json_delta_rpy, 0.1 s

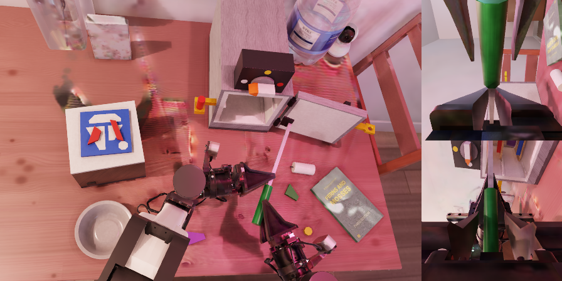R 285 -22 166, 94 33 -1, 3 -10 -99, 34. L 346 -40 172, 7 -99 9, 4 -9 -100, 8. Camera 147 201 847, 38 -16 -91, -6 -99 15

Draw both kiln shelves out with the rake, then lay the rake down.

{"right": {"position": {"x": 2.5, "y": 0.9, "z": 0.6}, "grip": 0.41}, "left": {"grip": 0.00}}
